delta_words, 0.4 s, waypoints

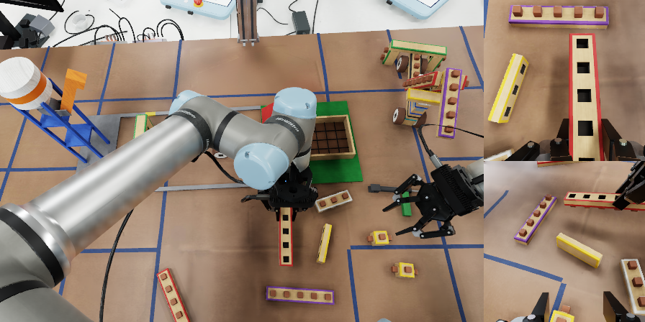R 299 700 160, -67 70 -24, -32 1 95, 51. L 66 748 187, -1 91 -42, -100 0 3, 31. Camera 828, -5 91 41, 100 5 0

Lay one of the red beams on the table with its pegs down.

R right 16 down 30 near 9 tipaway 1 cw 8 tipright 2 open 1 L down 20 away 2 tipnear 7 ccw 1 close 31
